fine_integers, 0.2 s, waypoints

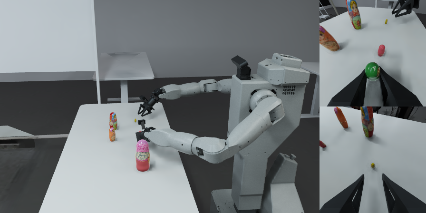R 699 -426 54, 68 40 -61, 50 -86 0, 46. L 714 -64 32, 30 -81 -50, -94 -35 0, 28. Base. Camera 735 1764 911, -8 -94 -34, -100 8 0
69918,-42619,5421,-25392,-6840,-12479,4584,71423,-6390,3244,19010,-13259,11017,2816,0,0,0

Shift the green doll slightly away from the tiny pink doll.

69909,-42631,5432,-25415,-6813,-12459,4665,71517,-6456,2665,19022,-13263,11050,1829,0,0,1
